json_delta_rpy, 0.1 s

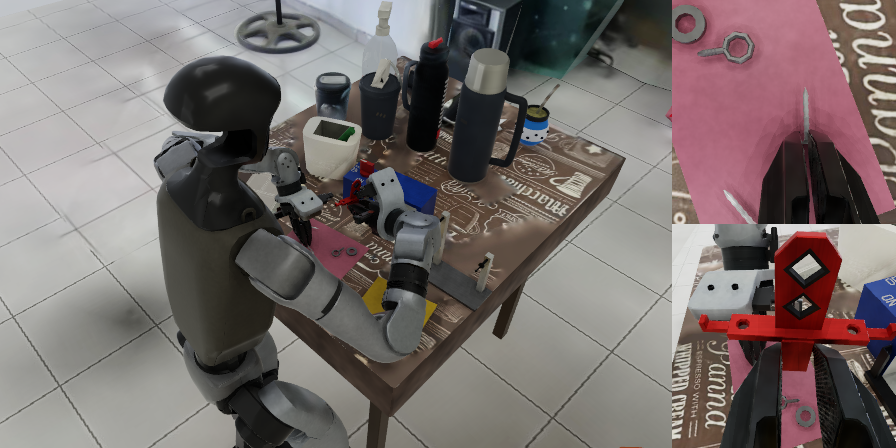R 253 4 145, -1 94 -34, 99 -3 -10, 14. L 198 89 14, -4 -50 -86, -100 8 0, 2. Camera -240 -574 864, 43 56 -71, 79 -61 0

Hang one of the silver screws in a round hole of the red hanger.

{"right": {"grip": 0.00}, "left": {"position": {"x": -0.8, "y": 0.5, "z": 8.1}, "rotation": {"roll": 0.1, "pitch": 0.2, "yaw": 0.0}, "grip": 0.00}}
